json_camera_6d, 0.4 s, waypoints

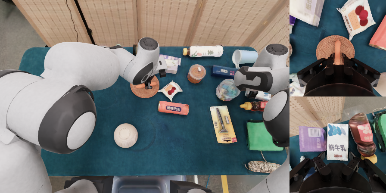R 571 -38 918, 24 42 87, -29 89 -35, 85. L 9 -68 916, -2 38 93, 22 90 -37, 27. Camera 861, 0 -36 -93
{"right": {"position": [0.571, -0.038, 0.918], "rotation": [0.926, 0.173, -0.336, -0.294, 0.889, -0.352], "gripper": 0.085}, "left": {"position": [0.009, -0.068, 0.916], "rotation": [0.975, -0.198, 0.099, 0.220, 0.905, -0.365], "gripper": 0.027}}

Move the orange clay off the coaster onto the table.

{"right": {"position": [0.569, -0.038, 0.919], "rotation": [0.927, 0.172, -0.335, -0.292, 0.889, -0.353], "gripper": 0.085}, "left": {"position": [0.010, -0.070, 0.918], "rotation": [0.977, -0.198, 0.076, 0.212, 0.909, -0.359], "gripper": 0.000}}
